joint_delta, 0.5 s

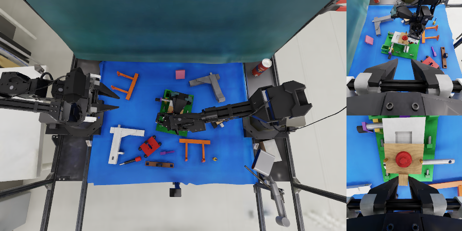R joints 8 26 -7 -10 71 116, -30 4 105, 18 2 -98, -24 -97 -7, 19. L joints 0 -52 47 0 40 -1, 3 208 300, 3 -82 -58, -100 -3 -1, 28. Camera -147 15 801, 21 -2 -98, 2 -100 2

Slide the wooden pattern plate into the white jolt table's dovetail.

R476484526502484460481 L500500500500500500501
